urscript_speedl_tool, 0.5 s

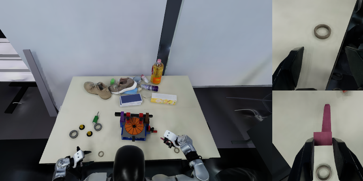R 241 920 347, -38 88 27, 51 -4 86, 23. L -254 950 259, 77 49 40, 45 1 -89, 59. Camera 987, 2 75 66, 100 -3 0

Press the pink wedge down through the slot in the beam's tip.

speedl(in_tool([-0.040, 0.017, -0.122, -0.13, -0.23, -0.64]), a=5) # right
rq_move(255) # right
speedl(in_tool([0.000, 0.000, 0.000, 0.00, 0.00, 0.00]), a=5) # left
rq_move(83) # left
